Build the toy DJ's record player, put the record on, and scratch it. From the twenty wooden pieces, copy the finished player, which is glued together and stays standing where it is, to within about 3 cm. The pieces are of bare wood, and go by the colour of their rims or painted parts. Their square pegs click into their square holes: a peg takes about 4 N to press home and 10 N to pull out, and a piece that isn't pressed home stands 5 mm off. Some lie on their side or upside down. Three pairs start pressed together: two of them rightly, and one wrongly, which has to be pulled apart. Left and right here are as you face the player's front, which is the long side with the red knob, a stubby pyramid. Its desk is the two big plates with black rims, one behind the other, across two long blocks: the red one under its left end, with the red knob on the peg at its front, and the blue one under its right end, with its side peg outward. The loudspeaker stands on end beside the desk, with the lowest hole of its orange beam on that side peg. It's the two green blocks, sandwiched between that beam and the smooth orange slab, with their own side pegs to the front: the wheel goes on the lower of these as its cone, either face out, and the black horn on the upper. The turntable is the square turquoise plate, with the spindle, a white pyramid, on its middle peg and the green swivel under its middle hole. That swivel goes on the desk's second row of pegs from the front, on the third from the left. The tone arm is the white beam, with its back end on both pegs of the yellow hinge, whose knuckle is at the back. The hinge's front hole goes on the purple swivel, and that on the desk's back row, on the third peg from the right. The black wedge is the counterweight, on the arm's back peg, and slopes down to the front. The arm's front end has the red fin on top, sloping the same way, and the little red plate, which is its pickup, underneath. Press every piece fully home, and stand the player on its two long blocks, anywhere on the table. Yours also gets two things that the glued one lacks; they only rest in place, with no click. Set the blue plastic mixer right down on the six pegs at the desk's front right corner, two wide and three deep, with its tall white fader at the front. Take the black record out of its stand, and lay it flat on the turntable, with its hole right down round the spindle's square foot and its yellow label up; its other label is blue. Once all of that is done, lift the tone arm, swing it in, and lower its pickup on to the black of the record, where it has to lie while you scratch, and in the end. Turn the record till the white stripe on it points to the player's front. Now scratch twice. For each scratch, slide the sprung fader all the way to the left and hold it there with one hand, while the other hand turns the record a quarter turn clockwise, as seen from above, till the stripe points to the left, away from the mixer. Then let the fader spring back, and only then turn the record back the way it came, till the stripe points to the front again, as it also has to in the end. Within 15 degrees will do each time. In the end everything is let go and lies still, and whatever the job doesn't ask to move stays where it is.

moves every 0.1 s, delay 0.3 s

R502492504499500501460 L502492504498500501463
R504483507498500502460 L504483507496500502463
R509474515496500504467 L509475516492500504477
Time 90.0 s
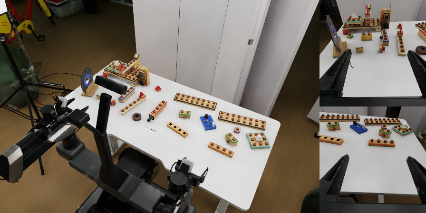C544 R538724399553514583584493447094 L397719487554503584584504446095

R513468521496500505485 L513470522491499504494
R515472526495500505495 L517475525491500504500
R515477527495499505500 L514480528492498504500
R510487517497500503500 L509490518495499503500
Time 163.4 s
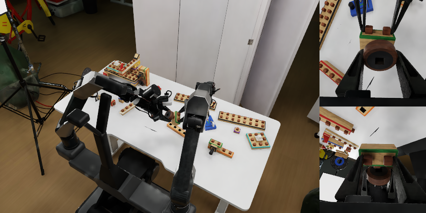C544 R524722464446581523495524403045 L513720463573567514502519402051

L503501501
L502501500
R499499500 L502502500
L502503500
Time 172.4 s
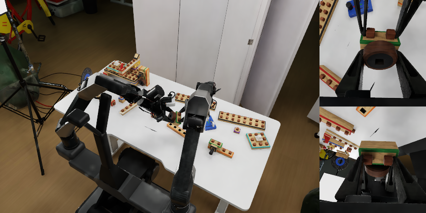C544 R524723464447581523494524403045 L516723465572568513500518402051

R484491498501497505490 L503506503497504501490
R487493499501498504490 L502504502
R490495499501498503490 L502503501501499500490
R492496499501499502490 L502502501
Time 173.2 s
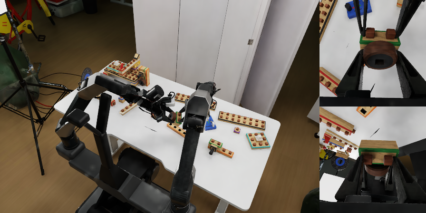C544 R524723464447581523494524403045 L516724465574567510499516401051

L502497500
L501497499
L501497499
L501497499
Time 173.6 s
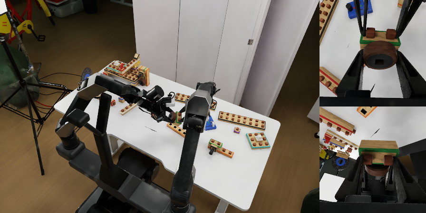C544 R525723465447581524494524403045 L517724465574566511500517401051

L501497499
L501497499
hold
hold
R489495498500498502490 L503504500
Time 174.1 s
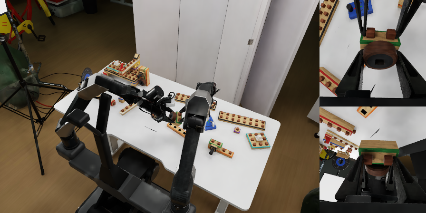C544 R525723465447581524494524403045 L517724465575566511500517401051

R480491497500496505490 L506510501499501500490
R478489497501496506490 L506510501499502497490
R476488497501496507490 L506511502499502495490
R477488497502496506490 L505510503499500502490
R478489497502496506490 L506508502499498508490
R480489498502496506490 L507508502501497504490
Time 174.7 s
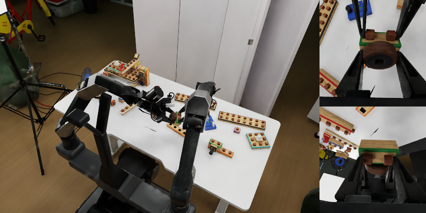C544 R524722464447581523495524403045 L517724465577563510499517401051

R480489498502496506490 L507509502502497497490
R480489497501496506490 L507508501499501496490
R480490497500497506490 L506506501496506499490
R486493498500498505490 L505502502498504499490
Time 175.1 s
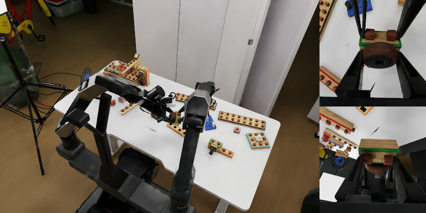C544 R524722464446581523495525403045 L517725465573567512500517402051

R492497500501498502490 L505499502
R496499500500499501490 L505496500501499498490
R498500500500500500490 L504495500
R501502500 L504494499
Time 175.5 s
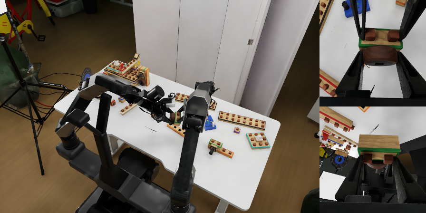C544 R522721464445580523495524403045 L517726466574567507496515401051

R503503500499501499490 L503493499500499497490
R505505501 L503492499501499497490
R507506501499502498490 L502492499501499497490
R506504501 L502494499
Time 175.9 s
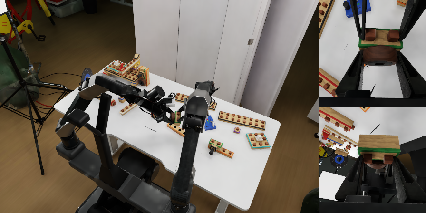C544 R523721464445580523496525403045 L517726466574567509497516401051

R506504500 L502494498
R506504500 L502494498
R506504500 L502494498
R505504500 L502494499
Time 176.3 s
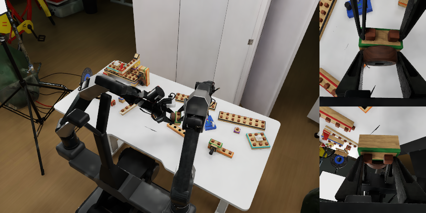C544 R523721464446581523496525403045 L517726466574566510499516401051

R505504500 L501494499
R504502501 L501494499
R503502501 L501495499
R503502501 L501495500
R503502501 L501495500
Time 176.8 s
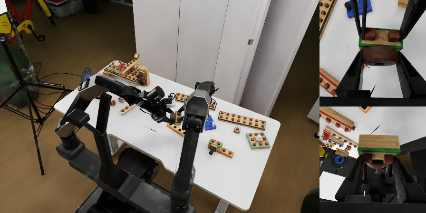C544 R523721464446581524495525403045 L517726466574566510499516401051

R503502501 L501495500
R503502501 L501496500
R502502501 L501496500
R502502500 L500497500
R502502500 L500497500
R502503500 L500497500500500499518
R502502500 L500497500500500499518
R501502500 L500498500500500500514
R496497501 L495518499500501506500
R496496501 L495525500500501508500
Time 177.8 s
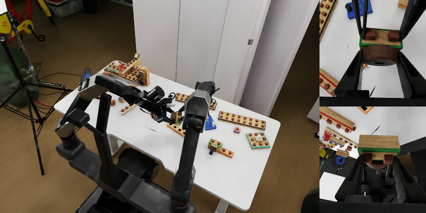C544 R525723464448582523494523403045 L519720466579561510500516401066

R498496500 L496519500500500506500
R498497500 L499508499
R499498500 L498501499
L496499500
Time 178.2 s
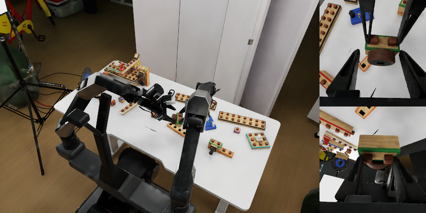C544 R525723464447582523494523403045 L518723466576564510500516401067

L490497500
L486493500
L482491501499504501500
L479493503499508503500
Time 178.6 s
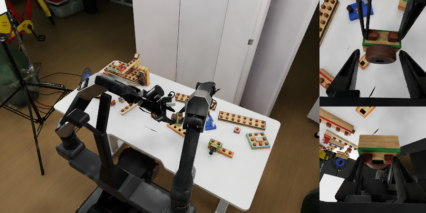C544 R524723464447581523494523403045 L516724466575565510500516401067

R507499495501498498490 L485498509497512504500
R514498490502496495490 L493502512496515504500
R520496481503494492490 L498504516496515503500
R523494475504492490490 L500507516495515502500
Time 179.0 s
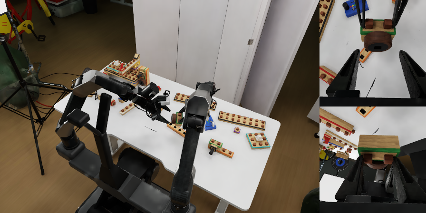C544 R524723464447581523497525403045 L510722465574567499486514402067

R522493470503492489490 L500512516494515500500
R521493469503492489490 L499515517493515499500
R521495469502490489490 L497519518493514498500
R522496469502489489490 L496521518493512497500
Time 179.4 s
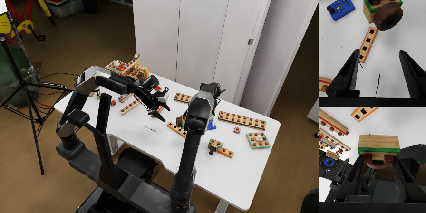C544 R532721455456587521512530405045 L509724469569568476461507408067

R524498472501488489490 L495520516494510496500
R526500475500488489490 L494519514494508496500
R529503481499488490490 L494517512495506497500
R532505484498487490490 L495515511496505497500
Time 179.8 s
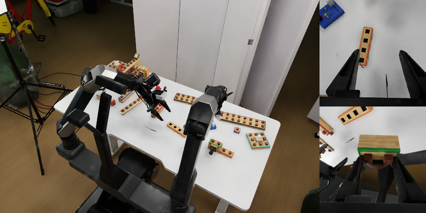C544 R541719444467593518535530411045 L507730474566560456443502418067

R535507490497488491490 L496511508497504497500
R536510495497489492490 L496510507497503498500
R536513499496489494490 L496509505497502498500
R536513500496489494490 L497509506498501498500
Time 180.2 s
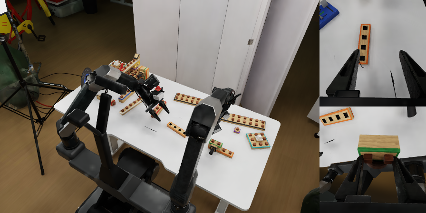C544 R552720437479597512556522420045 L505735477565554446436500423067

R536515501496490495490 L497509504499501499500
R535516501496491496490 L498508503499501499500
R533517500496492497490 L499508502
R530516499496492497490 L500508502
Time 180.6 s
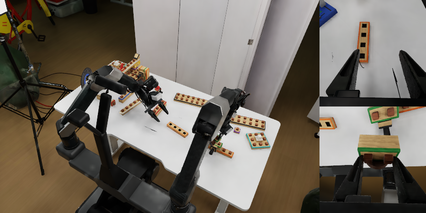C544 R566725437486599505572513431045 L504738479565551443434500425067

R526514498496493497490 L500508501
R522513498496495498490 L499508501
R518512497497496499490 L499506501
R516512497497496499490 L500503501
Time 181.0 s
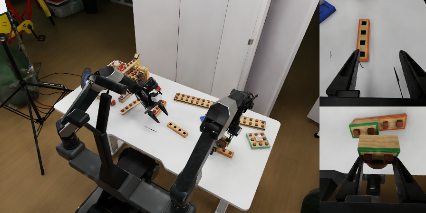C544 R577730437491600499580506441045 L504741479565550443434500425067

R514510497498497499490
R511510499498497499490
R509509499498498499490
R508509499499498499490
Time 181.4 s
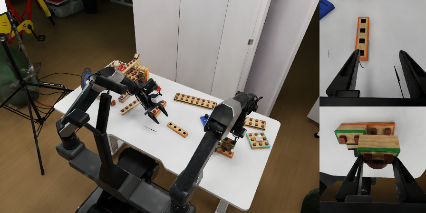C544 R583734436493600495584503446045 L504742479565550442434500425067

R507508499
R504509498498499500490
R501509498
R499510499
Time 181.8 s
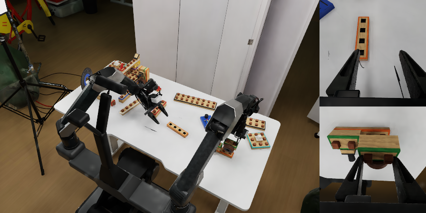C544 R585737436494600494586502449045 L504742479565550442434500425067

R499509500
R498508500
R499505500
R499504499
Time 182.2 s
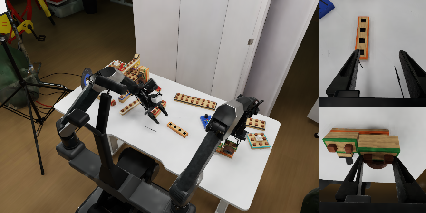C544 R585740436494600493586501449045 L504742479565550442434500425067

R500503499
R500503499
R500503499
R500503499
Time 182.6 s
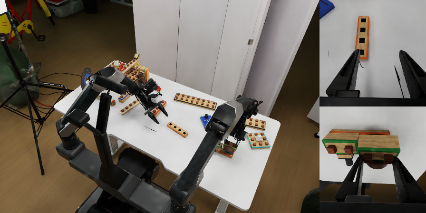C544 R585740436495600493586501450045 L504742479565550442434500425067

R500503499
R500503499
R500503499
R500496497
R501489494498501501490
R496492484495501503490
R491497477493500504490
R487502474491500505490
R487501476492500504490
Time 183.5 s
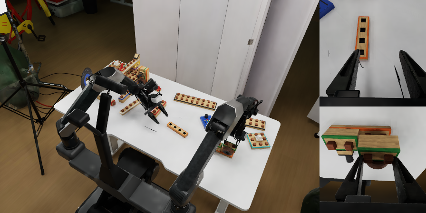C544 R584739434492599489586501449045 L504742479565550442434500425067

R490500480494500504490
R491500482495500503490
R493501485496500502490
R493501487497500502490
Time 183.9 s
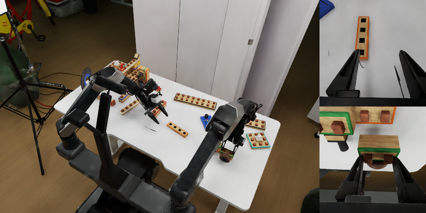C544 R579742425485596477586502449045 L504742479565550442434500425067

R496501490498500501490
R497501492498500501490
R498502494
R499503495500499500490
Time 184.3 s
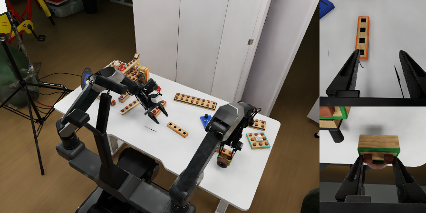C544 R575744420481594471586502449045 L504742479565550442434500425067

R500503496
R500503498500500500490
R501503499
R502504499
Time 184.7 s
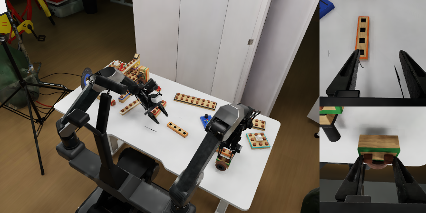C544 R574746418480593469586502449045 L504742479565550442434500425067

R502504499
R501504499
R501502499
hold
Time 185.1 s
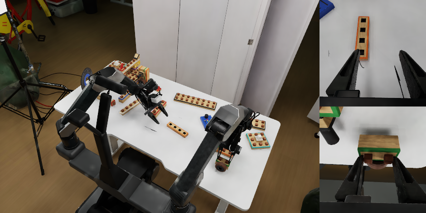C544 R574747418480593470586502449045 L504742479565550442434500425067

hold
hold
hold
hold
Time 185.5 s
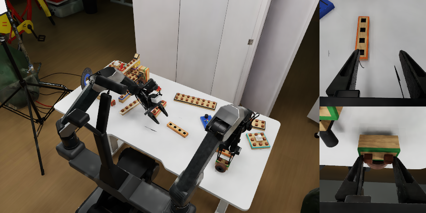C544 R574748418480593470586502449045 L504742479565550442434500425067

hold
hold
hold
R500500500500500500520
R500500500500500500520
R500500500500500500517
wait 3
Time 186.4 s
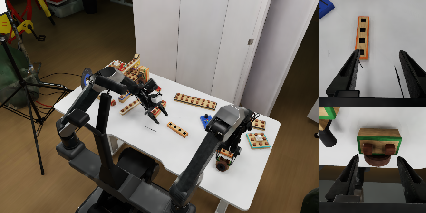C544 R575748418480593470586502449063 L504742479565550442434500425067

hold
R501500503502500499500
R503500505503500497500
R504499507504500497500
R503498507504500497500
R503498507504500497500
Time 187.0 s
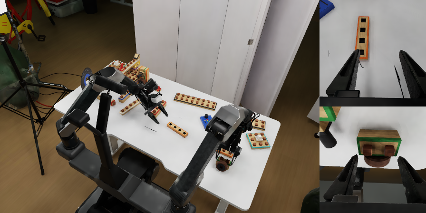C544 R575749418482594471586501449064 L504742479565550442434500425067

R501499504502500498500
R499499502
hold
hold
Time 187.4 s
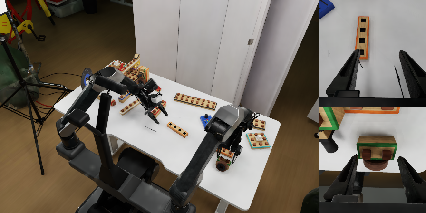C544 R577749420485596475586500449064 L504742479565550442434500425067

hold
R500501503
R500503505501501500500
R500503504
R501504503
R500505502
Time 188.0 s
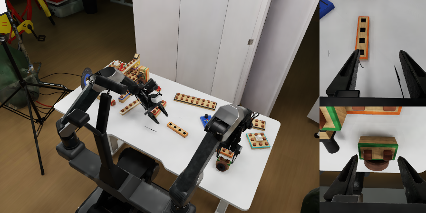C544 R576749421485596475586500449064 L504742479565550442434500425067

R500504501
R499503500
R499502500
R499502500
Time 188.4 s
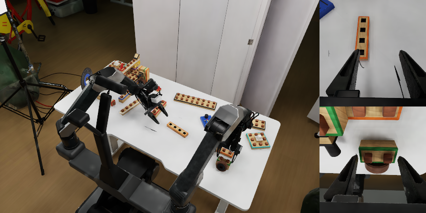C544 R577749422486596476586500449064 L504742479565550442434500425067

hold
hold
hold
hold
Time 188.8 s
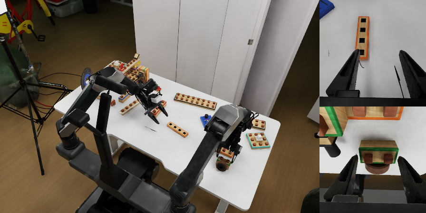C544 R576750422485596476586500449064 L504742479565550442434500425067

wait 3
R500500500500500500460
R500500500500500500460
R500500500500500500460
R500500500500500500460
R500500500500500500460
R500500500500500500460
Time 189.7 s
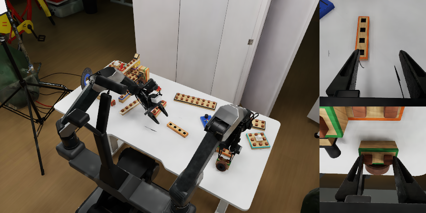C544 R577750422485596476586500449045 L504742479565550442434500425067

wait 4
R501491500 L508500502500500500491
R501482500 L516500503500500500490
R507478509504500497490 L520500504500500500494
R513478518509501494490 L519500502
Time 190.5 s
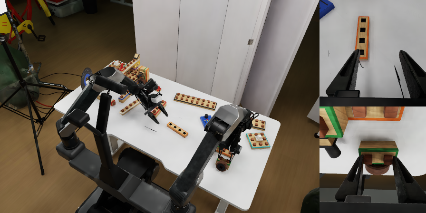C544 R576749421485596476586501449045 L505742480565550442434500425064

R515482520511500493490 L517500500
R514485518510500493490 L515501499
R513489516509500494490 L512502499
R511490514508500494490 L510504499
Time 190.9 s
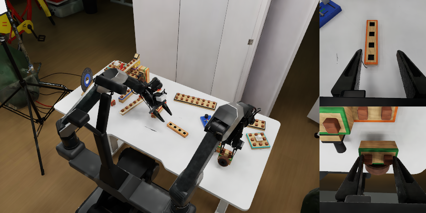C544 R580743426489598483585501448045 L511742482565550443434500425058

R509491512507500495490 L507505498
R508492511506499496490 L505507498
R507494510505499496490 L503507497
R506495509505499496490 L502508497
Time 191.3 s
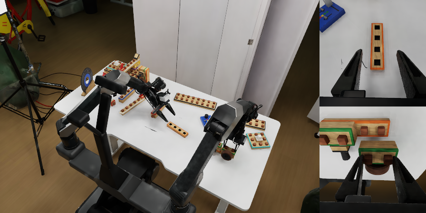C544 R583740432495600493585501448045 L515743482565549443434500425058

R503498507504499497490 L501507497
R501500505503500498490 L501508497
R498503503 L500507497
R498504502 L500504497
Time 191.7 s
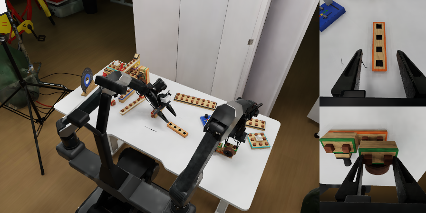C544 R586740435499600499585500448045 L516745483565549443434500425058

R497504501 L500501497
R497503501 L501500498
L501501498
R500498500 L501501497
